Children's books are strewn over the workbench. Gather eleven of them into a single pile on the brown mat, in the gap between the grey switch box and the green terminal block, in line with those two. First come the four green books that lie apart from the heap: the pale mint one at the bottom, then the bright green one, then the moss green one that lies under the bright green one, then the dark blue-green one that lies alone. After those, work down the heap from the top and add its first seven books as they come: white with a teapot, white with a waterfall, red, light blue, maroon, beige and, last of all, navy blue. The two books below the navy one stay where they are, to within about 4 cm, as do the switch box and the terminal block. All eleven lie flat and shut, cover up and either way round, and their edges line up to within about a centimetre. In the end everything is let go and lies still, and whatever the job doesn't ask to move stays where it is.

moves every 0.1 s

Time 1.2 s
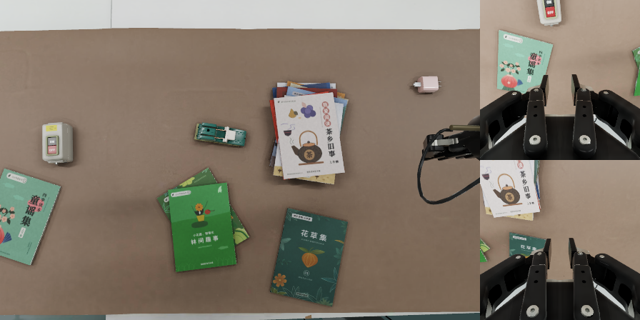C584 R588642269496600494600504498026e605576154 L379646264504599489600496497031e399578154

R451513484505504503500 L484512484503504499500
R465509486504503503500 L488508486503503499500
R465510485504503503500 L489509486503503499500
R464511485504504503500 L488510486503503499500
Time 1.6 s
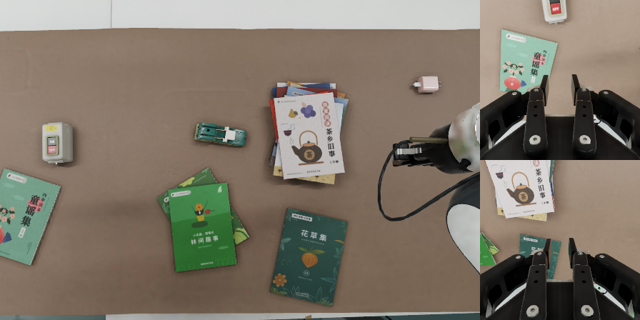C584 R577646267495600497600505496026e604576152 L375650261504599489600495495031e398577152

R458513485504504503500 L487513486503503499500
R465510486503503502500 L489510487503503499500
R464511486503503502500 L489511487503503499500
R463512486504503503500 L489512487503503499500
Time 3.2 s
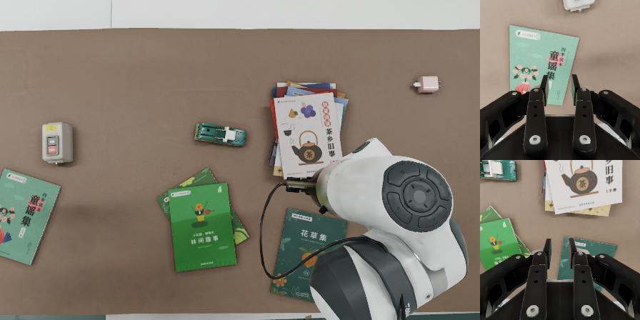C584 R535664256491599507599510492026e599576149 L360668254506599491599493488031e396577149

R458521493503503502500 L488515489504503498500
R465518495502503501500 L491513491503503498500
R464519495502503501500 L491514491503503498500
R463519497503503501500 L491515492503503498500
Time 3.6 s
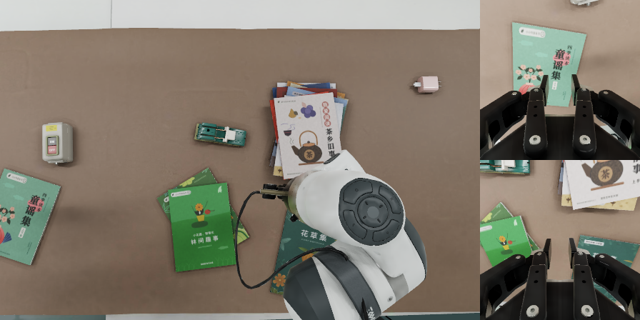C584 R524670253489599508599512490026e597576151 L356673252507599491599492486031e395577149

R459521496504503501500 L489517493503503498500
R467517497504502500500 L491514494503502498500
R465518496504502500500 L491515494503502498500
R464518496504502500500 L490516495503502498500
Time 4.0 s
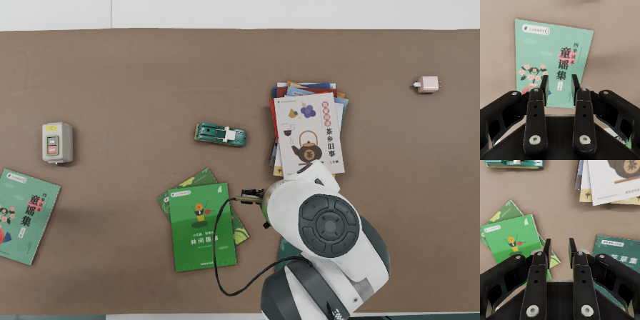C584 R514675251488599511599513489026e594577155 L353677250507599492598492484031e395577149

R458519495504503500500 L488518495503503497500
R466515497503502500500 L491515497503502497500
R462515497503502501500 L490516497503502497500
R460514499504502501500 L489516497503502498500
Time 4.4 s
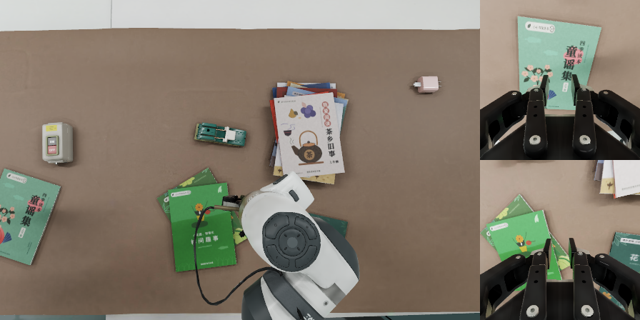C584 R505680248488598513598513489026e591579158 L350681248508599493598491483031e394577150

R454515499504503501500 L487517497502503498500
R462512499503502501500 L490514498502502498500
R459513499503502501500 L490514498502502498500
R458513500503502501500 L489514498503502498500
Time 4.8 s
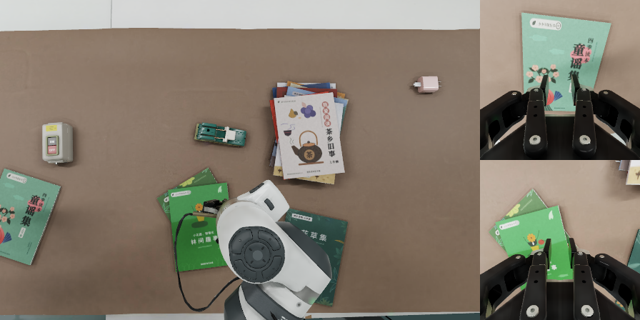C584 R494684246488598516598514488026e587581162 L346685247508599493598490481031e393578152

R452514498504503502500 L487516497503503497500
R461511499503502502500 L490512497503502498500
R459511498503501502500 L489512497502502498500
R457510498503501501500 L489512497503502498500
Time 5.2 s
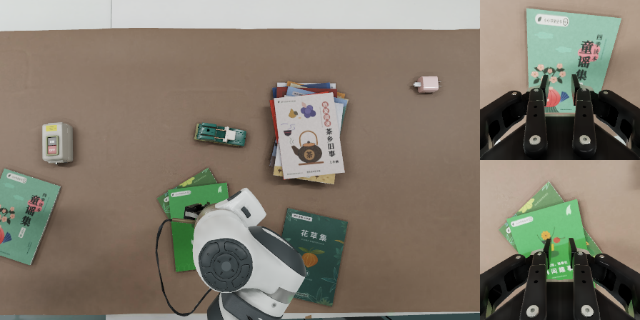C584 R484688244487598518598515487026e582584167 L343689245509599493597490479031e392578153

R451510497504501501500 L488513497503503497500
R446511495504501502500 L486513497503503497500
R444512494504501502500 L485513496503503498500
R445511495504501502500 L485512497502503498500
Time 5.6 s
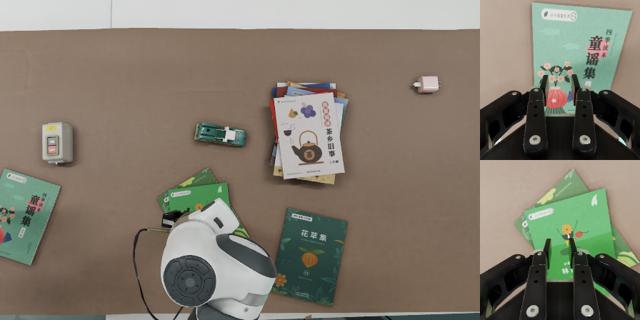C584 R471692240487597521598516488026e576588170 L338692244510599494596488476031e391579155

R445510497504501502500 L485511497503503498500
R445508498504501502500 L485510498503503498500
R449507499504501501500 L485509499503502498500
R450508499504501501500 L485512499502502498500
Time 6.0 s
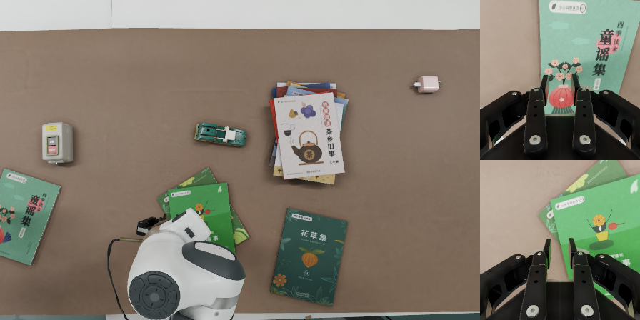C584 R458694237484596523598519489026e569593173 L335695242511599494596488474031e390579157

R452510499504501500500 L485515500502503498500
R461508501504502500500 L487514501502502498500
R465510501504502499500 L488518502502502498500
R469510502504502499500 L489519503502502499500
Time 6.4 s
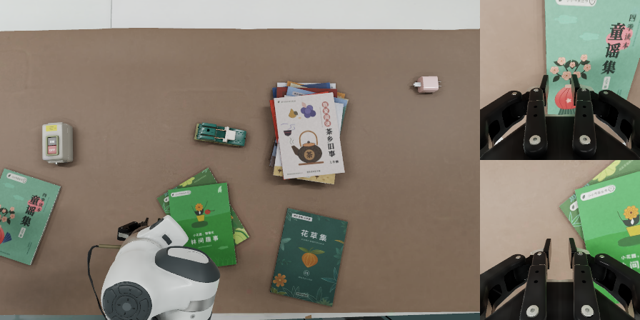C584 R445697234483595525597520490026e561599175 L331699241513599494595486473031e389580160

R475508503503502499500 L490518503502502499500
R480508504503502499500 L492518503
R486507505503502499500 L494517503
R490506506503502499500 L495515503
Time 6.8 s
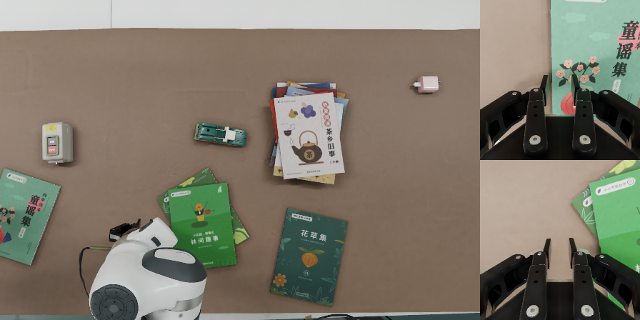C584 R440701233483595526598520491026e557603176 L330705241513599494595486472031e388582163

R492505505503502499500 L496513503
R493502505502502500500 L497509503
R494502505502502500500 L497508503503501499500
R495502505502502500500 L498508503503501499500
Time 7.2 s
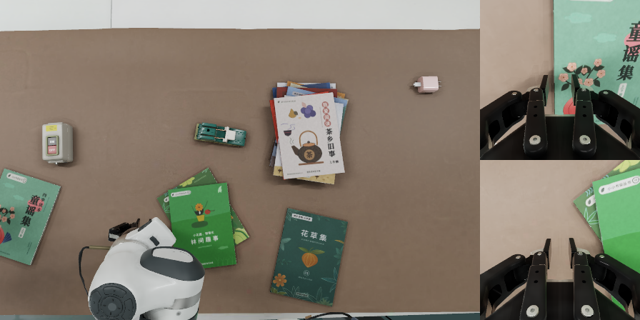C584 R439702233483595526598520490026e556605176 L329708241513599494595486471031e387583165

R496503504502502500500 L498510502
R496503504502502500500 L498510502
R496502504503502500500 L499508501
R495501505503502500500 L499506501
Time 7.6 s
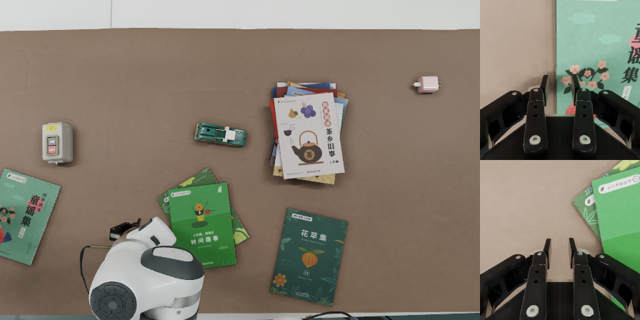C584 R439703233484595526598519490026e556605176 L329710241513599494595486471031e386583166

R495500504503502500500 L500503501
R495499504 L500502501
R495499505
R495499505
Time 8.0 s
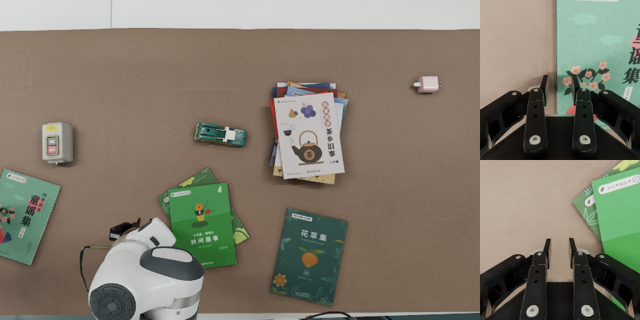C584 R439703234484595527598519490026e556605176 L329710241513599494595486471031e386583167

R495499504
R496500502
R498500501
hold
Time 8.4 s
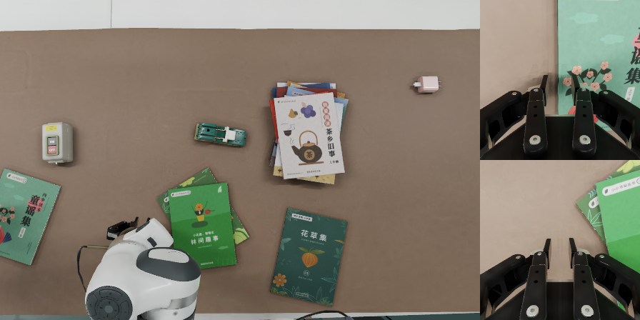C584 R438703234484594529597520489026e555606176 L328711241513599496595486471031e386583166

L502499501
R502500500 L501499501
R502500500
R502500500
R502500500
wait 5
L502499501
L503502501
L504505501
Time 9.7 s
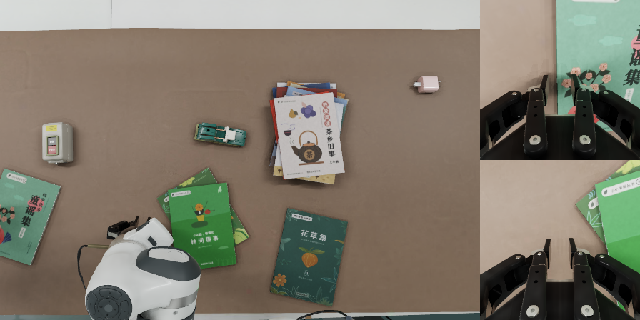C584 R438703235484594529597520489026e554606176 L329711242514599496594486470031e386583166

L504508501
L504510500
L502512500
L501514500
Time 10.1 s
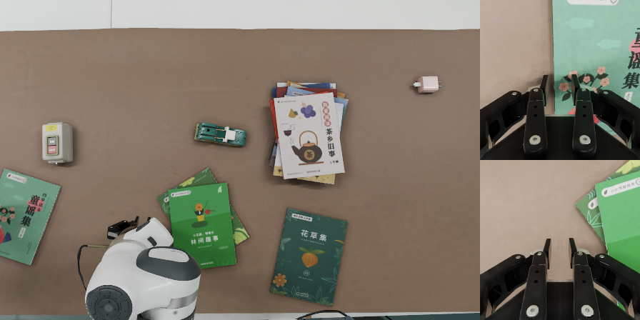C584 R438703235484594529597520489026e554606176 L330712242514599497594486470031e386583167

L500515500
L499515500
L499516500
L499516500
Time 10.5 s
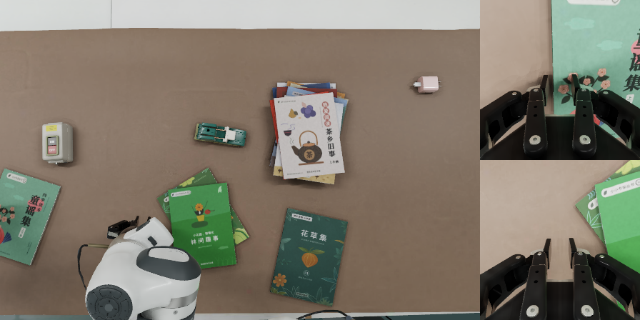C584 R438703235484594529597520489026e555606176 L330713242514599497595486471032e386584167

L499518500
L502518499
L504517498
L507517497
L510516496
L516515495
L521513494498499501500
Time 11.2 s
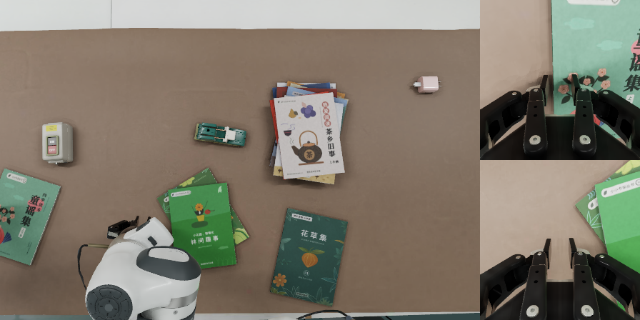C584 R438703235484594529597520489026e555606176 L330713242514599498595486471032e386583167

L525512493
L530511493497498500500
L534512492497497500500
L536512491497497500500e509496493
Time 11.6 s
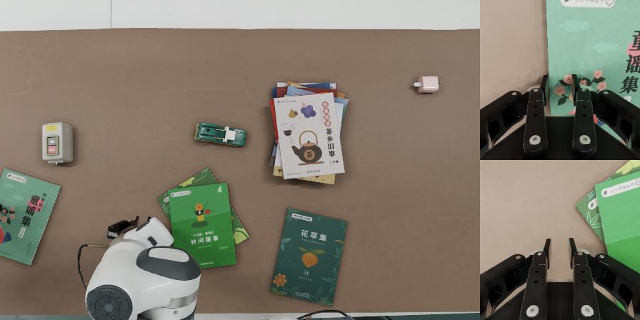C584 R438703235484594529597520489026e555606176 L332713242513599499595487471032e387583165

L540512491497496500500
L541513489496496499500
L541516488496496499500e509496493
L545516487496495499500
